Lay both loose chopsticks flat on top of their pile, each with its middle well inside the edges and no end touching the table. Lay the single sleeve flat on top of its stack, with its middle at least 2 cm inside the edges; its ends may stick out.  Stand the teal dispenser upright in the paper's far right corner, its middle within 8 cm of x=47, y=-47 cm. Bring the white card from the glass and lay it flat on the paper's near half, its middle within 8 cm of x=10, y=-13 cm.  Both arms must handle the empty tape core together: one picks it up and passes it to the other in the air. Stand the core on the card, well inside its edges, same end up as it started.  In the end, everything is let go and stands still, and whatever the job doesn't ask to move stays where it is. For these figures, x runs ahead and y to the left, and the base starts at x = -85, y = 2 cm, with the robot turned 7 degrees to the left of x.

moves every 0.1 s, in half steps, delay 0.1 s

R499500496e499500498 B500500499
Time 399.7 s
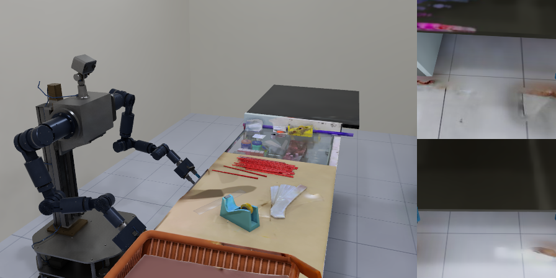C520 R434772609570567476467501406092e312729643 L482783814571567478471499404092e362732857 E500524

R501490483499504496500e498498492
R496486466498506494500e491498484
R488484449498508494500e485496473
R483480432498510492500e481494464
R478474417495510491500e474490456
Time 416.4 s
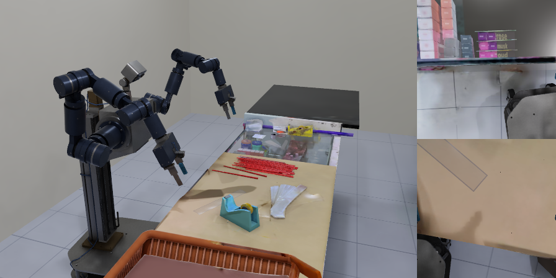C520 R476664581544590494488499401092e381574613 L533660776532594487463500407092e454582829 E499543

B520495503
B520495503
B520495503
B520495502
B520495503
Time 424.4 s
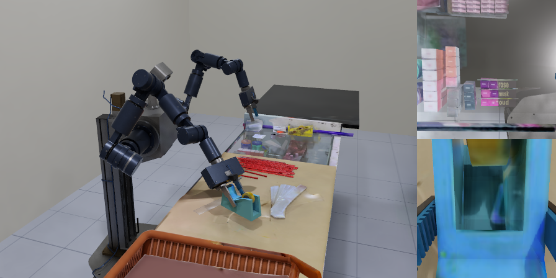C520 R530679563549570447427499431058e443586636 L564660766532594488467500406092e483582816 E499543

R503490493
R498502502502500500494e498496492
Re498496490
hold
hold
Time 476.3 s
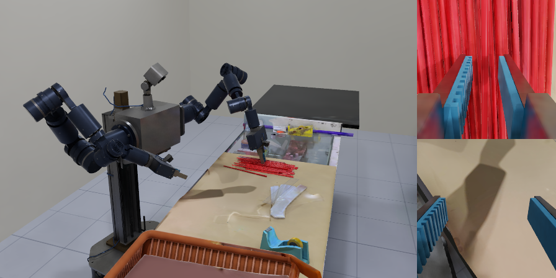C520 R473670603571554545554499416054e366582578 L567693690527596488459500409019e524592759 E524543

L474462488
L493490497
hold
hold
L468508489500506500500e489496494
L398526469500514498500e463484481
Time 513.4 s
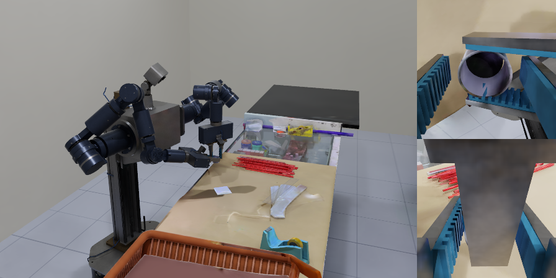C520 R509677662582526551553500415029e422596643 L507678661500600501416501445045e512608728 E524543

hold
L500478500
L500458500
L492436528500500500505
L486420557500500500505
L487416571498500500512
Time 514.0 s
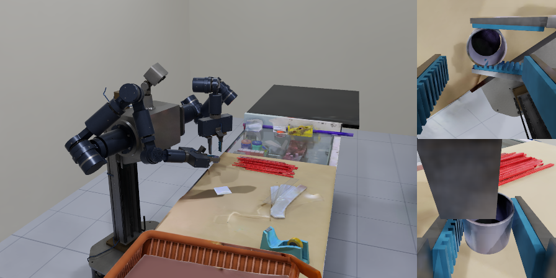C520 R509677662582526552553500415029e421596643 L506667664500600500416501446049e510605730 E524543

L485418573498500500511
L492452542
L500488510
hold
hold
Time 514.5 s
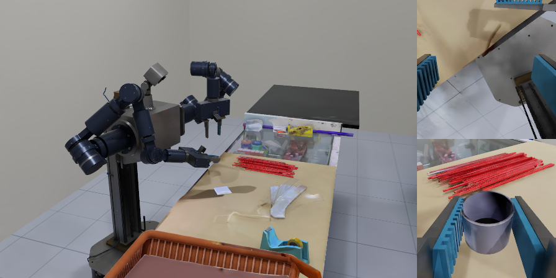C520 R509677662582526552554500416029e423597642 L504654676500600500416500446061e512596740 E524543

hold
R509502482e512504484
R531508437504500497490e541518449
R545526386503502495490e570540413
R538558361e577558393
R517578370499500504490e568566401
R499566413499498506490e541550435
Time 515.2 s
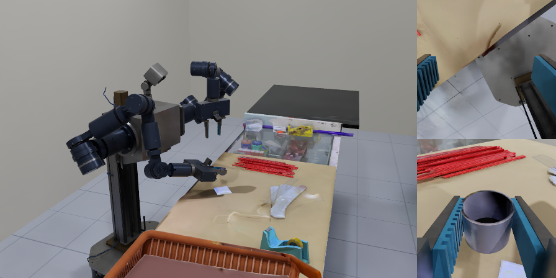C520 R517686639582525552554499416029e434605627 L504654676500600500416500446061e512596740 E524543

R497528466e516522473
R499506494
hold
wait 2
R500512500
R500524500
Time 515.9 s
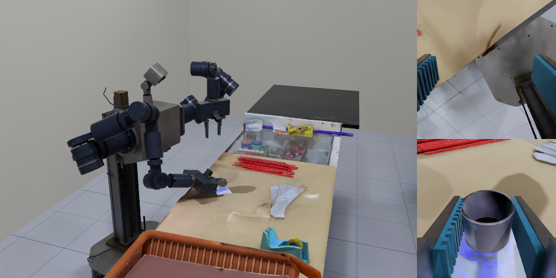C520 R516692631581527552554500416029e439611620 L504654676500600500416500446061e512596740 E524543

R500522500
R500518500e511522517
R500518500e511524521
R499514504
R500508500
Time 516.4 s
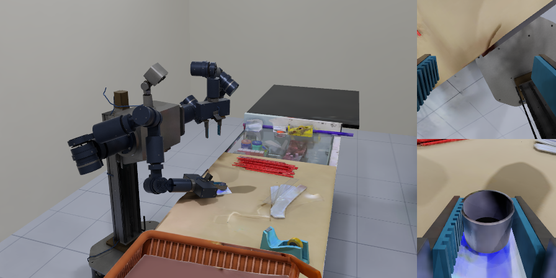C520 R516697631581526552554500416029e442616620 L504654676500600500416500446061e512596740 E524543

R500504500
R500504500
R500504500500500500520
R500502500500500500520e502506512
R500500500500500500509e500504512
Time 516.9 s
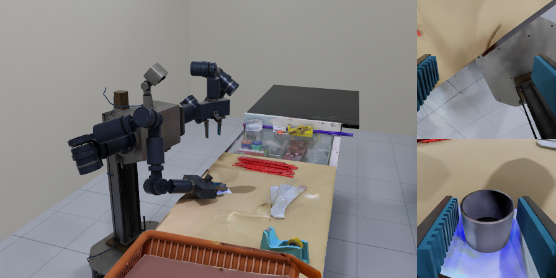C520 R516698631581527553554500416044e442617620 L504654676500600500416500446061e512596740 E524543

hold
hold
hold
R495484497
R491468493
R471442480498500500507
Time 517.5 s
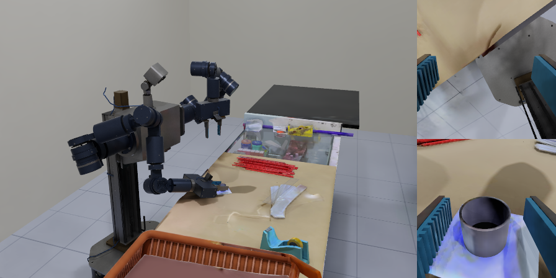C520 R516695631581526552554500416049e441615622 L504654676500600500416500446061e512596740 E524543

R451422469498500500507
R444414462500500498506
R444416462
R468452476
R493486493
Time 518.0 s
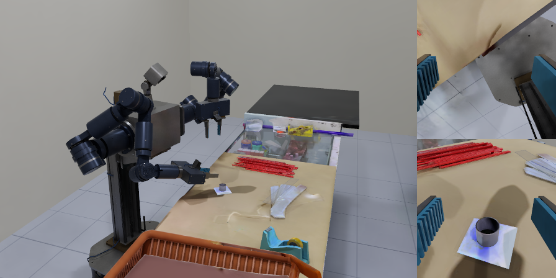C520 R504677623581527553555499416059e433602623 L504654676500600500416500446061e512596740 E524543

hold
hold
hold
hold
hold
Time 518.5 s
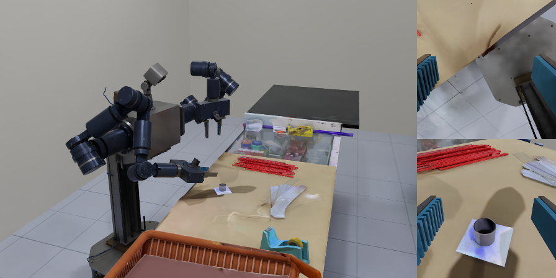C520 R503676622581526552555499416059e432601623 L504654676500600500416500446061e512596740 E524543

hold
hold
hold
hold
hold
